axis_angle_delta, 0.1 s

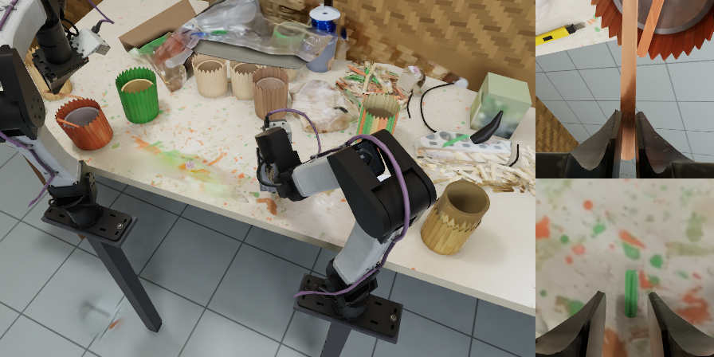R 239 -61 46, 65 41 -64, 50 -87 -4, 28. L 202 466 207, 16 23 -96, -41 -87 -28, 9. Camera -362 -270 852, 58 21 -79, 34 -94 0

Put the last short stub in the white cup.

right position: -0.4 -0.4 -2.2; rotation: -0.77 0.64 -0.01 3.7; gripper: 2.9
left position: 0.7 0.3 -2.7; rotation: -0.46 0.89 0.00 6.7; gripper: 0.0
